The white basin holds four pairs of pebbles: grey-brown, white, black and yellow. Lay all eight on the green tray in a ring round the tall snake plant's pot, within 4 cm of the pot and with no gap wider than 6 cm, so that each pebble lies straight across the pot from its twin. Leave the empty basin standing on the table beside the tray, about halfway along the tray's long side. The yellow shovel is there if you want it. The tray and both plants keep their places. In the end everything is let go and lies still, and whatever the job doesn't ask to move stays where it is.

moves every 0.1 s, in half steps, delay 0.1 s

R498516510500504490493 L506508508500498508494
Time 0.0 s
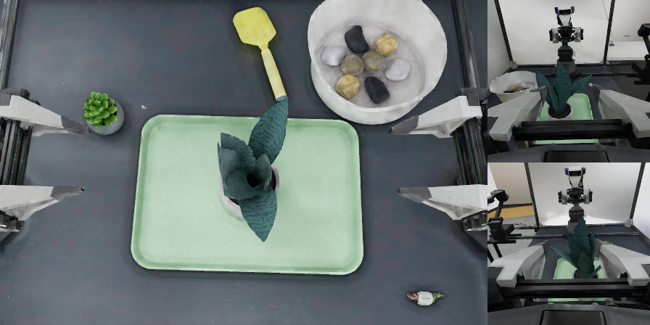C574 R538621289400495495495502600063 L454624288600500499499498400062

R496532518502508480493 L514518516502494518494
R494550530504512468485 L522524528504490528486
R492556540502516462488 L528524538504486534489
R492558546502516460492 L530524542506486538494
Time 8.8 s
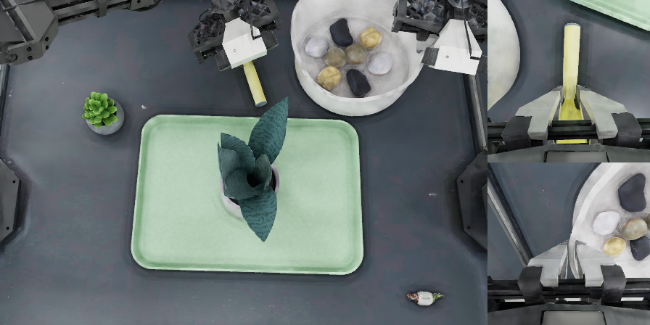C574 R572682357501600499401501515006 L496691356524595481408516464017

R412492513 L414478513
R412492509 L416480509
R412490507 L416482509
R410492505 L416484509
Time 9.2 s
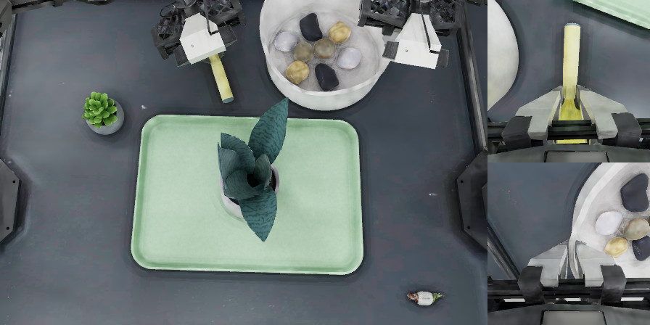C574 R559682359501600499401501515005 L481689357525595481408517464017

R410490505 L414486509
R410490505 L414488509
R410490503 L416494507
R412490503 L420502507
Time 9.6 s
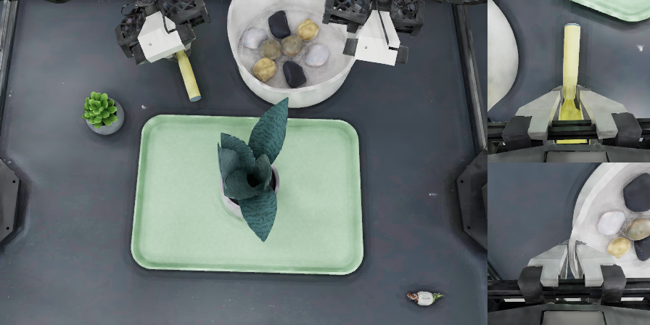C574 R545682360501600499401501515005 L467689357525595482408518464017

R416490501 L434514505
R422488501 L444522505
R438490499 L464522504
R450488498 L478518504
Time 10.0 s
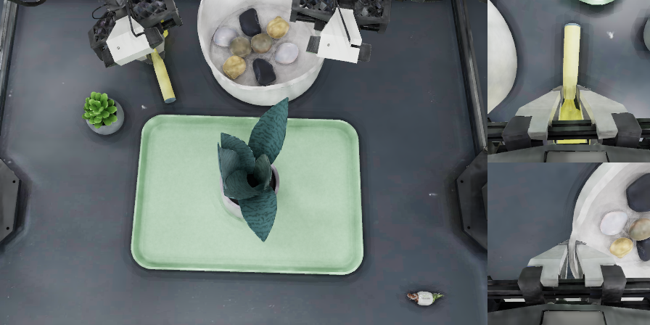C574 R533682361501600499401501515005 L457692357526595482409518464017

R468492498 L486512504
R478496496 L488512502
R486496496 L488512504
R488494496 L488512504
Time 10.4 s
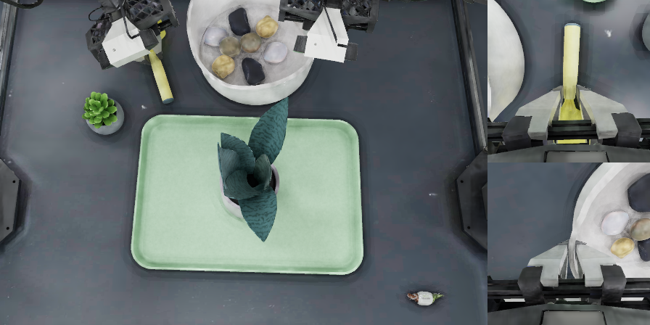C574 R530683361501600499401501515005 L456692357528595483409520464017

R488494496502498502537 L488512504498496502528
R488494496502498502537 L488512504498498502528
R486490496502498502528 L488510502498498502520
R488486500502500504508 L496502500
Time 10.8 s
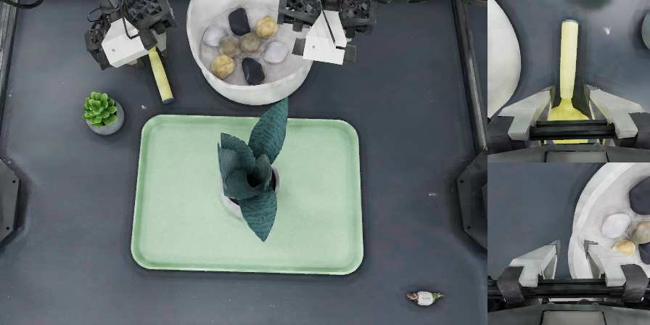C574 R529684361502600499401502514037 L455694358527595483409519463042

R490486500
R492488502
R494488502
R496466502 L500472502502504502500
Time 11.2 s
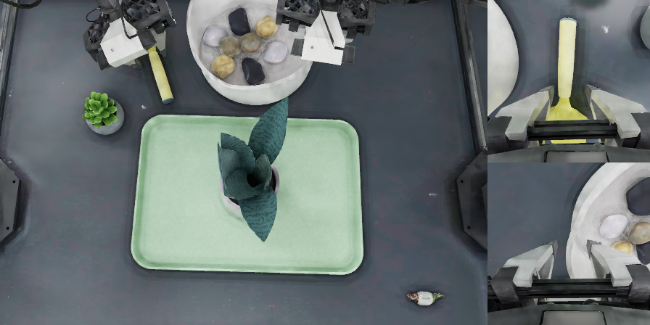C574 R529683360501600499401502514041 L454694358527595483409519463043

R498442502502498500500 L498444502504508504500
R494428506504494500510 L498430506512520506500
R490428508506490500510 L500428512520528506500
R476444516508480498505 L502446512526534506509
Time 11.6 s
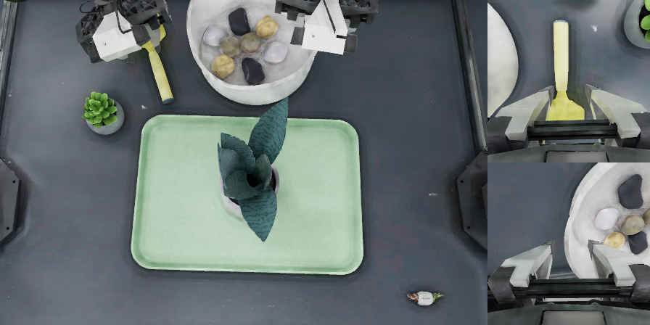C574 R527675361501600500401501513047 L452688358521596483406515470043

R464458522510472496500 L502460512528538506509
R452482526512470496500 L500470514528538506506
R444502527512472496500 L498472514528538506500
R438512523512474496500 L496472514528538504500
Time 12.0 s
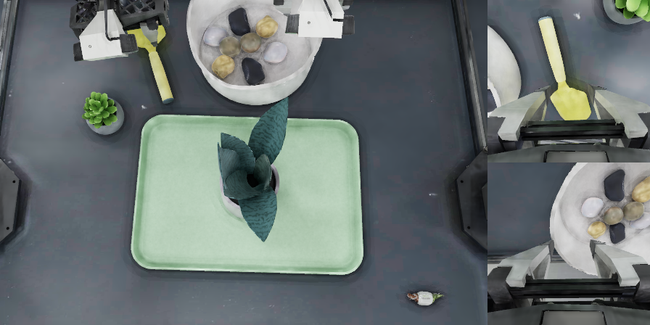C574 R521667365501600507400502498050 L451683360514599493401513493052

R438514521510474498500 L492470510526538504500
R438516521510474500500 L490464512526538504500
R438514521512476502500 L488460512526538506500
R460510514508484500500 L494470508518526504500
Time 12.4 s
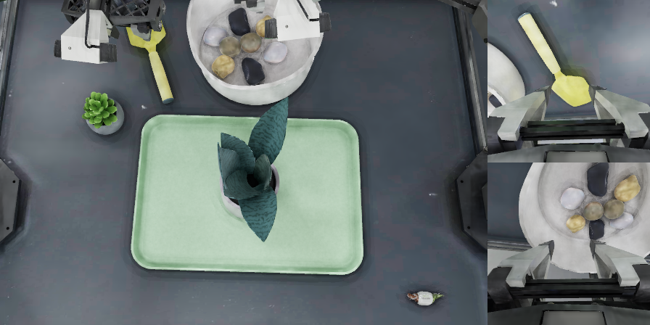C574 R509669368500599514402502483050 L449679362510599505402509518052

R462510514508484502500 L496480506516524502500
R462512514508484502500 L496486504516524504500
R464510516508484504500 L496484506516524504500
R476506510506488502500 L498486502510516502500
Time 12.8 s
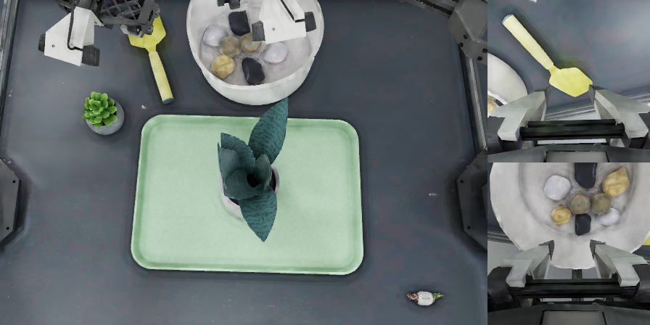C574 R502670371496598518403501474050 L447677363509599512406504533052

R480508508504490500500 L500488504510514500500
R480508510504492500500 L500490504510514500500
R480506508504492502500 L500490504510514500500
R482506508504492500500 L500490502510512500500
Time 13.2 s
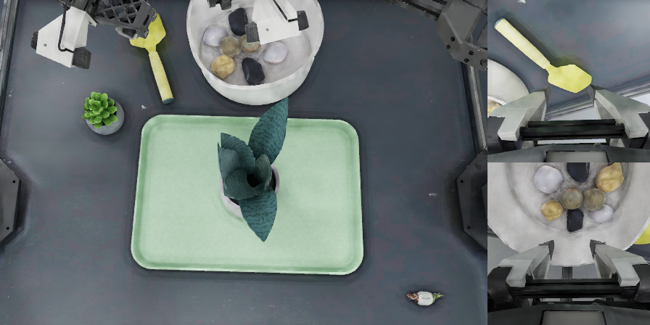C574 R498671372494598520405501469050 L446676364509598516409502541052

R482506506504492500500 L500490502508510500500
R484508508504492500500 L502490502508512500500
R484506506504492500500 L502490502508512500500
R490504504502494500500 L502490502508508500500
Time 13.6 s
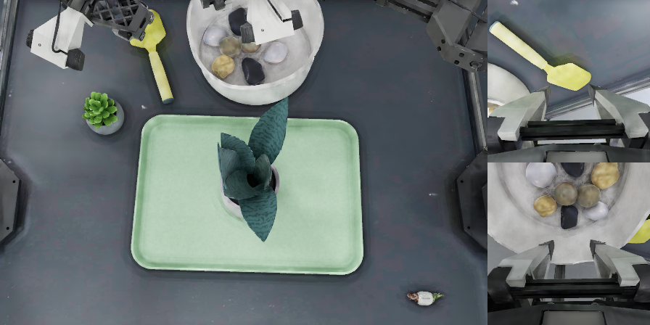C574 R495672373492597521406500466050 L446676364510598519411500546052

R496504504 L502492500506504500500
R498502504 L502492500
R498502504 L504492500
R500504502 L506492500
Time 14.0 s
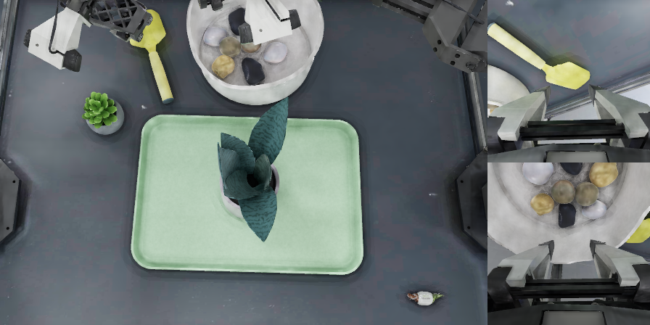C574 R494672373492597522407500464050 L445676365510597520412499548052

R500504502 L504494500
L504496500
hold
hold
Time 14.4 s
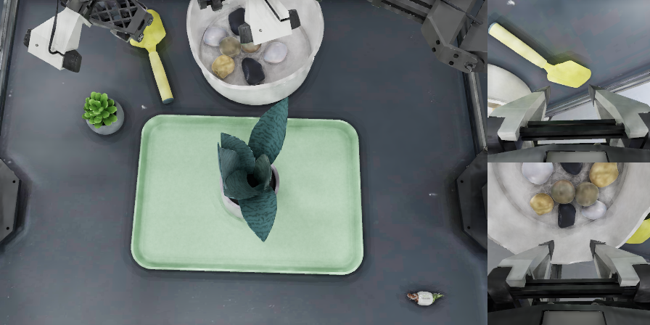C574 R494672373492597522407500464050 L446675364510597521413498549052

hold
R504520514506508502500
R508540530512514504500
R508560528510512502500
R508570522504508500500
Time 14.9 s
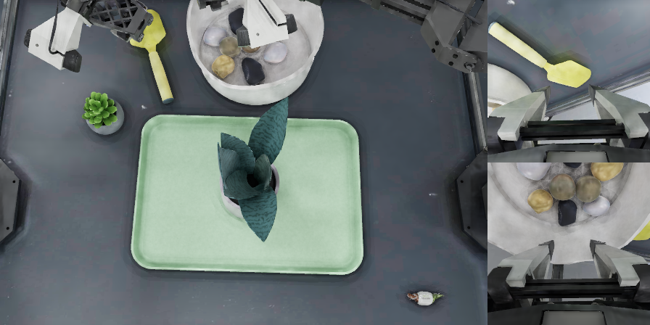C574 R494676376491596527406500467050 L446675364510597521413498549052

R506574516
R508576516
R508574516
R508576514
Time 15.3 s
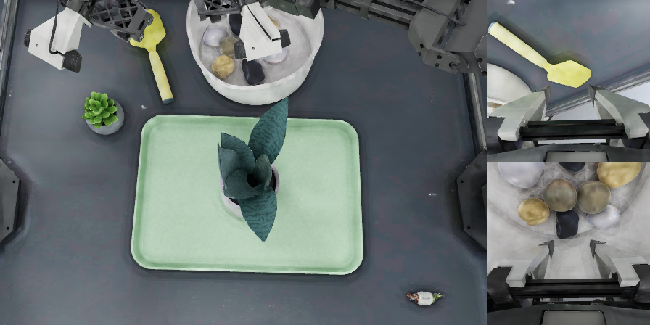C574 R493687378491595528405500468050 L446675364510597521413498549052

R510558512
R510540508
R510520508
R510514504
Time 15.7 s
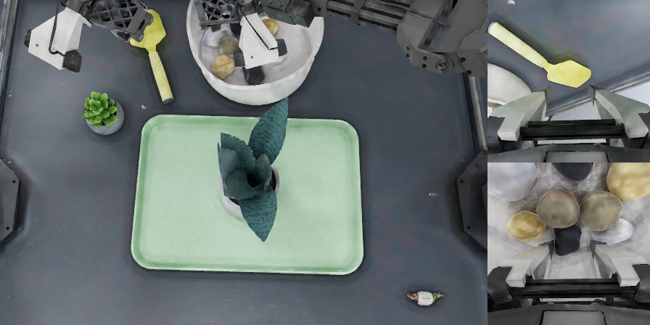C574 R493695380491595528405500468050 L446675364510597521413498549052

R510510502
R508508500
R508508500
R508508500
R508508500500502500470
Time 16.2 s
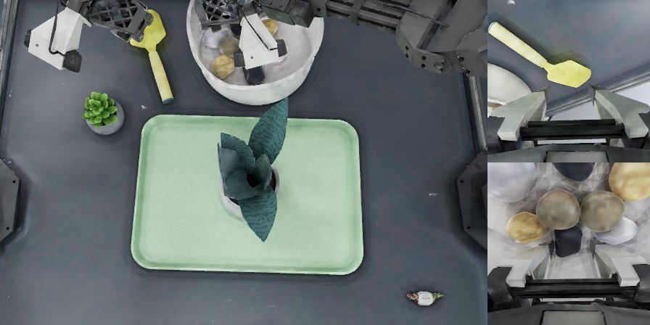C574 R493696380491595529405500469050 L446675364510597521413498549052

R508506500500502500470
R506506498498502500482
R504506498498502498485
R502504496498500498485
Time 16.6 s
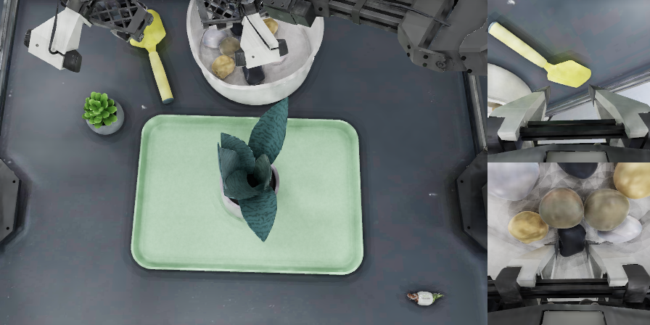C574 R494696381491595529405500469036 L446675364510597521413498549052

R502506496498500498485
R504480492
R504452488
R506430484498498502490 L504500500496484500500
R502406484500498506490 L512500500494468500500
R502392480500496512490 L518502500492460502500
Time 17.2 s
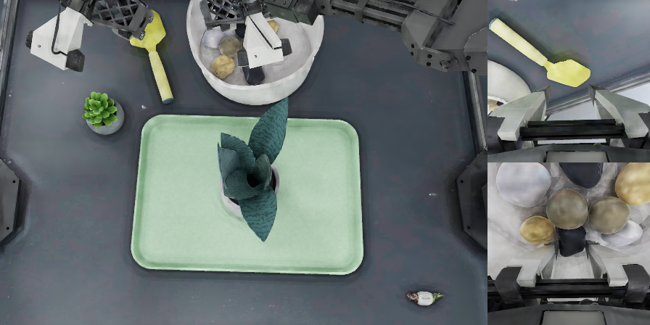C574 R496693378494596526404502471036 L446674365509597521410499543052

R504392474500494514490 L520506500490458502500
R508400468498494516490 L520506500490458502500
R512404464496494516490 L522504502488456500500
R514410458496492518490 L526502502490456498500
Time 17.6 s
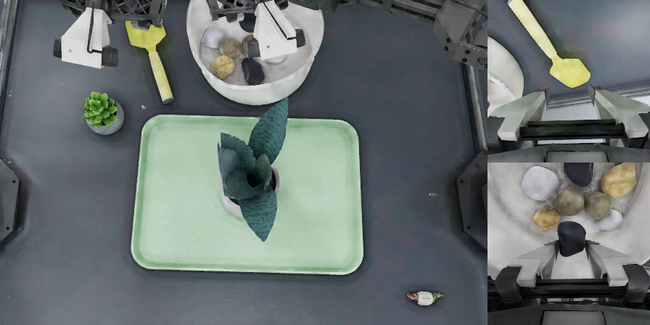C574 R499681373489597522405496469036 L450674365504598518401501516052

R518414456494492518490 L526500502490458498500
R520420452494494520490 L530500502490458496500
R522426450494494520490 L532498502490458494500
R524432448494494520490 L532498502492456494500
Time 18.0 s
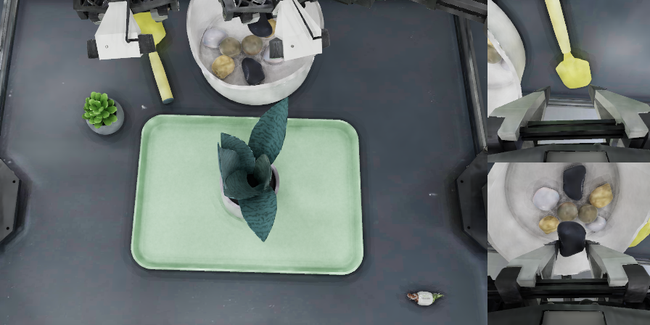C574 R503671364480597516407486467036 L454672365502599514401504488052

R525438446494494520490 L532498504492456494500
R527446444494494518490 L534496504492458492500
R529450442496496518490 L534496504492456492500
R529458440496496516490 L534496504494456490500
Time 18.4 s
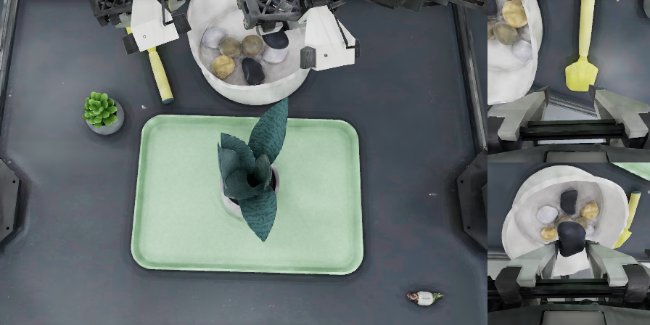C574 R508663354471595510409476465036 L459671366503599511409507460052

R529464438496494516490 L536496502494456490500
R529472434496494514490 L536498502494458492500
R529478434498494514490 L536498504494458492500
R529484432500494512490 L536498504496456492500
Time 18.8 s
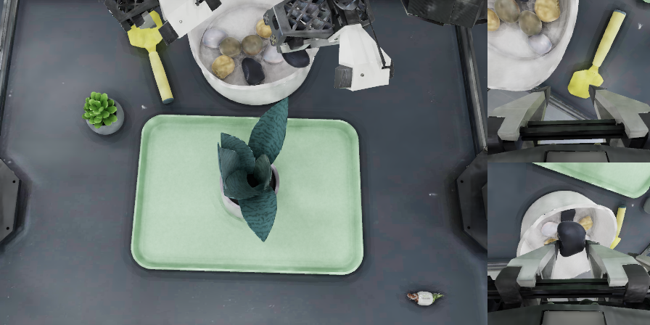C574 R515660343465593506412469465036 L465670366505599509424510435052

R529488432500496510490 L536496504496456490500
R529494430500496508490 L536498504496458492500
R529498432500496508490 L536498504496458492500
R527504432502496506490 L536500504496458492500
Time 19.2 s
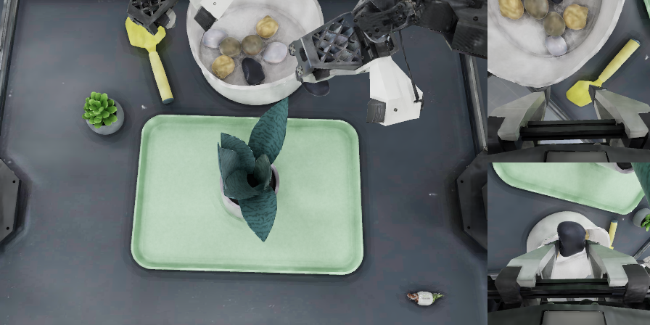C574 R522659331460592504414465463036 L471669367507599509446512416053

R525506432502498506490 L536500504498458490500
R523510432504498504490 L536500504498456490500
R521514432506498504490 L536500504498456490500
R517518432508496502490 L536500504498458492500
